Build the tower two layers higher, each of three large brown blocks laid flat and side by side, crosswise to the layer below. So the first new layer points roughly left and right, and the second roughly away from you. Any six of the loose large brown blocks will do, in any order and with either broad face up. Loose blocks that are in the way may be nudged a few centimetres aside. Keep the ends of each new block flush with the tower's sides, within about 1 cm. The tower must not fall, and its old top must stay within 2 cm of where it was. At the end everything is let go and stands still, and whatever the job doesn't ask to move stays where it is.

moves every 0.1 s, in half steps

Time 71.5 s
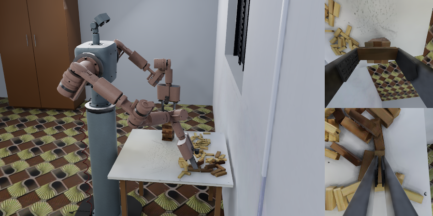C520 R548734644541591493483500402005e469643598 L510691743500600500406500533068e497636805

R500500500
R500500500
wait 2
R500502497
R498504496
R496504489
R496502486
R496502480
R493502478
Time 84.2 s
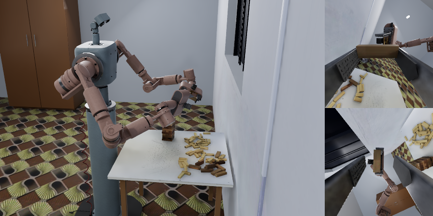C520 R538647679548520585460592501056e446654569 L540647690490500401410457510069e485653799

R512542510482496490500e513496509
R514554515476494485500e516494512
R516568519472490481500e521492516
R516578519467488480500e524488518
R517586517463486479500e528486519
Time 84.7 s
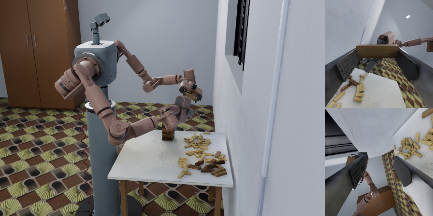C520 R542664683545534583477594474056e450652573 L540647690490500401410457510069e485653799

R514592515460482476500e530484521
R512598510457478473500e530482523
R512604505453476472500e532480525
R511604496453474472500e532478525
R510602488450470472500e532476525
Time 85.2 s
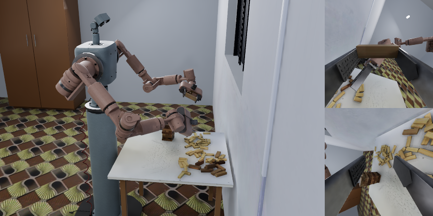C520 R545692683539556573511575435056e458647579 L540647690490500401410457510069e485653799

R510602477449468474500e532474525
R511592469451466474500e530474523
R513586461453466475500e529474522
R514580454453468478500e526474522
R516568451455468479500e526474522
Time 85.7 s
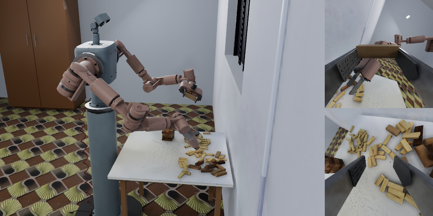C520 R548716673535577554549534420056e465641584 L540647690490500401410457510069e485653799

R517558446458470482500e521476518
R518544449463474484500e518478516
R517534453469476487500e515482513
R514526459474480491500e512484513
R511516469481486494500e509488511
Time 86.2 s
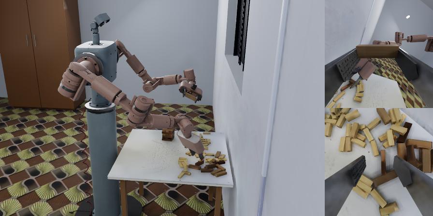C520 R552726661535586537569504428056e469636588 L540647690490500401410457510069e485653799

R506508484490492496500e505494504
R502502494e502498501
hold
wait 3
L487506499505506497490e504496501
L450526499519518487490e509490505
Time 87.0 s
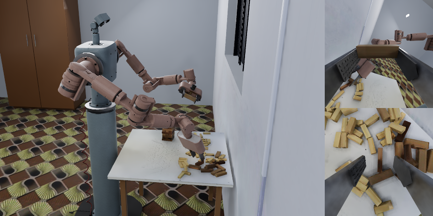C520 R552726659535587536571501429056e470636589 L537649690486504401410458511069e485653799

L411554505535530478490e514486515
L386586525554540468490e520480520
L378616558572546462490e523472522
L396630598582544457490e526468525
L427630636586540453490e526466525
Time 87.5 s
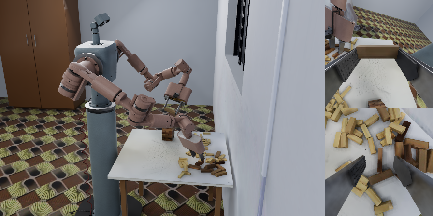C520 R552726659535587536571501429056e470636589 L509676705464564433407475527069e490647804

L466612661586532450490e523466525
L499582669581524449490e521468521
L521548659570516450490e518470519
L531520633556510456490e514474517
L528504601540506466490e511480512
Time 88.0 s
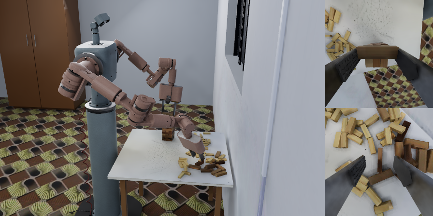C520 R552726659535587536571501429056e470636589 L510691744493600493406496532069e495640809

L518496558521504479490e506490508
L507498522508502491490e503494503
L503498503
hold
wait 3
L500510500
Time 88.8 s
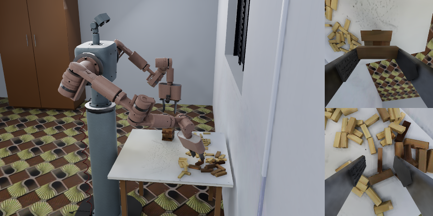C520 R552726659535587536571501429056e470636589 L512691750500600500406500534069e495639810

L500522503
R502512501500502500471 L500524503e479540484
R502522501500502500471 L497526503503500500490e473548479
R502526504500502500488 L494528498
R502526504 L497526497
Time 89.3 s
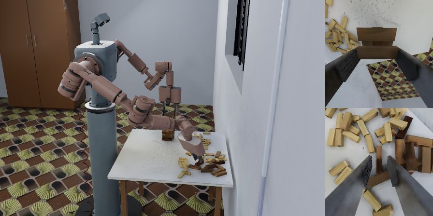C520 R553731659535587535570500429029e470637591 L512697750501600501406500534069e492645808

R503526508 L497520497e481530486
R506526511 L495514496e479532479
R506520511 L494508492
R503514508 L495504493
R502508504502502501479 L500502497500500500514
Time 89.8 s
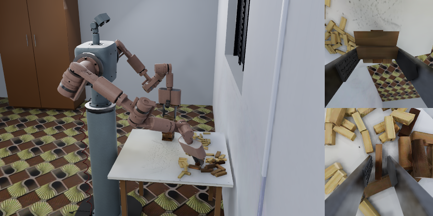C520 R554736661535587534570500428022e470640596 L512699749501600501406501534073e489650805

R500502503500502500479 L498502499500500500514e491512492
R499500502500500500493 L498502499500500500506e491512492
hold
hold
hold
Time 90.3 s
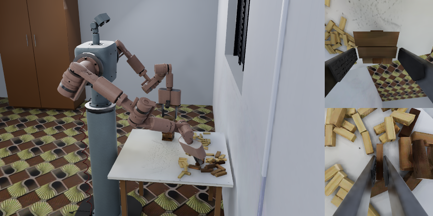C520 R555736661536587534569500428012e470639596 L512699749501600501406500534082e488650804

R500476500 L500486500
R500452500 L501472498
R494420510505504504490 L515452468493496502500
R489396522509510508490 L531436437486490504500e519466448
R485388527515514513490 L537430421478484504500e518462449
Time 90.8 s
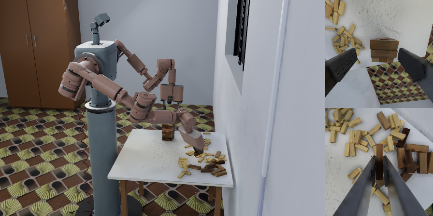C520 R552718665533587537564508424012e472632590 L515689741498600495404500529082e491645798

R485386529522518517490 L538430416472478508500
R485386529524522518490 L539430415471478509500
R485386529524522518490 L541430416471478509500
R485388529524520518490 L538430416469478508500e519456484
R485388529524520518490 L538430416469478508500e518456492
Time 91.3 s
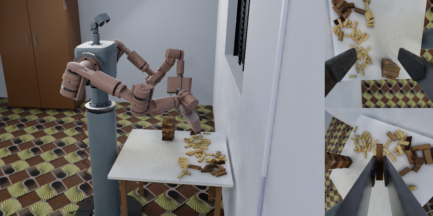C520 R547689673526583550543536417012e474622584 L525672719494594467400497508082e495635790

R484386531524522518490 L541428419469478508500
R484388531523522520490 L540430421471478509500
R484386531523520520490 L538428416471478509500
R484386531524520518490 L538430416472478508500e512464489
R485400527524522518490 L534438427471478506500e509476502
